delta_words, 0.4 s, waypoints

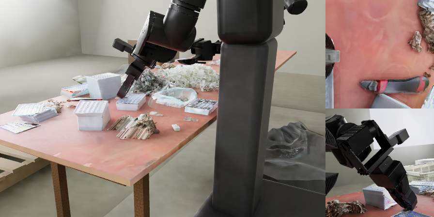R 71 185 1226, -81 5 -59, 10 99 -5, 34. L -163 336 1202, -52 84 14, 19 -4 98, 17. Camera 391, 0 31 95, 100 0 0

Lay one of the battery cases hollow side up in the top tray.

R right 0 tipaway 0 open 1 L left 3 down 7 tipaway 0 open 13
